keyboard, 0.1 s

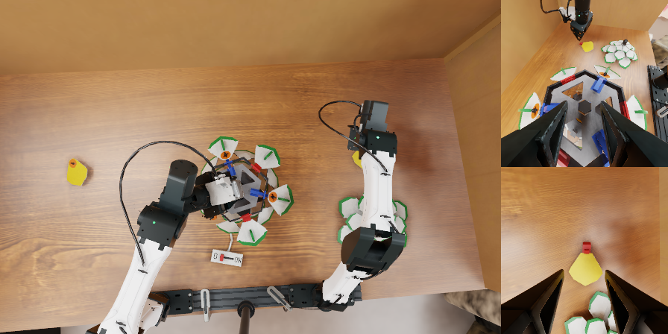R 363 1009 207, 34 92 20, 93 -30 -20, 56. L -31 864 54, 74 63 24, 31 1 -95, 45. Camera 1115, 1 99 12, 100 -1 0

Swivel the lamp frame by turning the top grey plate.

R> d1 f3 w1
